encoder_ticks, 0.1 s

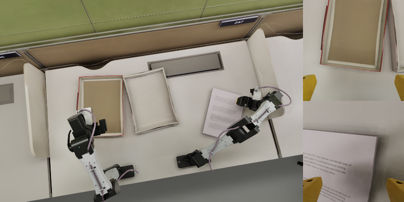R joints -62 141 123 -77 -24 -39, 274 -601 58, 32 26 -91, -35 -86 -37, 78. L joints 13 76 97 -84 7 13, 269 274 315, 45 -1 -89, -1 -100 1, 94. Camera 81 10 1431, 22 -4 -98, -18 -98 0
1344,3647,3447,1168,1780,1607,78,2201,2918,3147,1087,2129,2191,94

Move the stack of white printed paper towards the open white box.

1345,3647,3445,1169,1771,1606,78,2201,2918,3147,1087,2129,2191,94
